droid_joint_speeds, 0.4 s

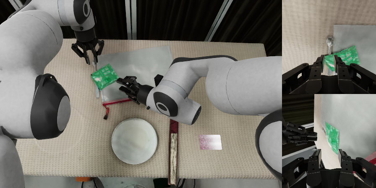R joints -22 37 41 -130 130 145 -121, 518 56 65, 47 78 -41, -41 -22 -89, 37. L joints -5 51 3 -74 -8 100 -55, 634 192 60, -42 -7 -91, 18 -98 0, 22. Camera 188 -16 860, 35 -1 -94, 3 -100 2

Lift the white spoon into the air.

[0.00, 0.00, 0.00, 0.00, 0.00, 0.00, 0.00, 0.57, 0.00, 0.02, 0.00, -0.01, 0.00, 0.03, 0.00, 0.74]
